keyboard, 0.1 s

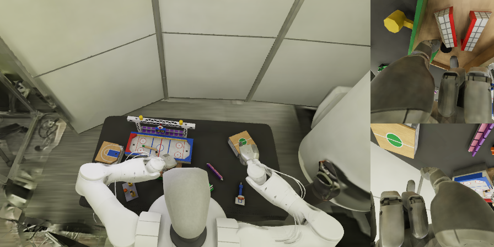R 333 1103 530, 9 86 49, -14 50 -85, 21, tips -48 -75 196, -44 -103 195, -28 -73 99, -8 -77 94, 10 -84 84. L -61 1291 486, 0 100 1, 49 -1 87, 31, tips -51 72 195, -49 112 193, -28 77 99, -7 79 94, 11 85 83. Camera 1320, 2 84 54, 100 -2 0

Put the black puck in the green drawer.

L> z4
